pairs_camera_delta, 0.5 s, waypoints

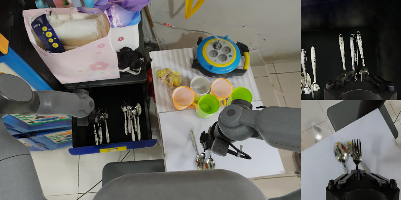R 210 185 904, -5 42 90, -93 -36 11, 7. L -275 104 1175, -1 33 95, -100 3 -2, 16. Camera 976, 0 -36 -93

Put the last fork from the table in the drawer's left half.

R: position x=-10 y=+1 z=-1 rotation rx=+0.5 ry=-1.1 rz=-2.8 grip=-7 | L: position x=+0 y=+0 z=+0 rotation rx=-0.1 ry=+0.0 rz=+0.0 grip=+1
